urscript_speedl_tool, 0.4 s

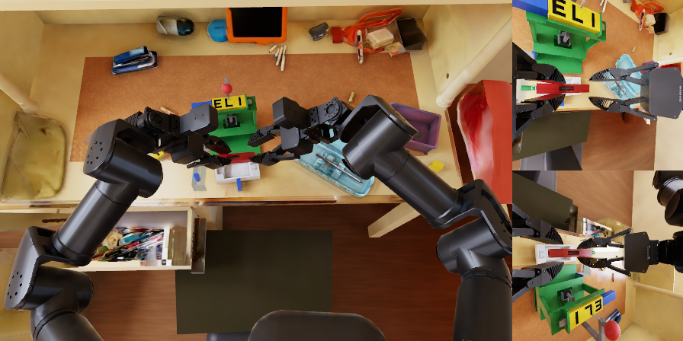R -2 834 338, -74 67 -6, -8 0 100, 32. L -76 850 332, 60 80 5, 9 0 -100, 19. Camera 974, 0 94 33, 100 0 0

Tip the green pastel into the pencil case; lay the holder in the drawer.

speedl(in_tool([0.004, -0.002, 0.004, 0.02, 0.01, 0.00]), a=5) # right
rq_move(168) # right
speedl(in_tool([0.000, 0.000, 0.000, 0.00, 0.00, 0.00]), a=5) # left
rq_move(255) # left
